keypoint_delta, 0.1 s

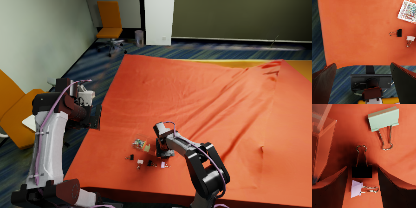R 55 808 362, -1 96 27, 100 0 3, 47. L -296 524 367, 3 89 46, 100 -1 -5, 87. Camera 823, 0 72 70, 100 -1 0

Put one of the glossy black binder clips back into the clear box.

R500500500542500501458500499 L500500500500500500500500500
